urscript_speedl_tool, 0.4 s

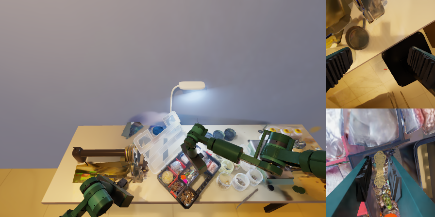R 175 841 392, 23 97 13, 49 0 -87, 22. L -187 782 231, 13 97 21, 86 0 -51, 80. Base. Camera 899, 0 71 71, 100 1 0

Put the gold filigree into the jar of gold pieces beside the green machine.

speedl(in_tool([0.000, 0.000, 0.001, 0.00, 0.00, 0.00]), a=5) # right
rq_move(201) # right
speedl(in_tool([0.000, 0.000, 0.000, 0.00, 0.00, 0.00]), a=5) # left
rq_move(0) # left
set_base([0.000, 0.000, 0.000])
